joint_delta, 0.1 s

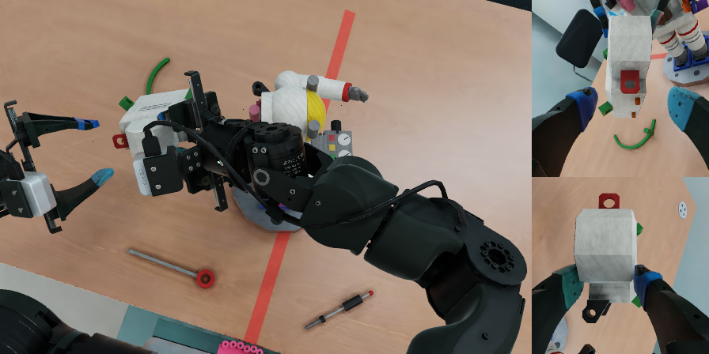R joints 64 12 -81 88 12 33 -23, 288 151 253, 20 76 -62, 66 37 65, 37. L joints 47 -69 -14 91 -1 -10 -50, 245 233 247, 65 -72 -24, -65 -36 -66, 55. Camera 60 -38 912, 30 9 -95, 28 -96 0

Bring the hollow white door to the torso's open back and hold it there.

R483482510477483506505463 L500500500500500500500501
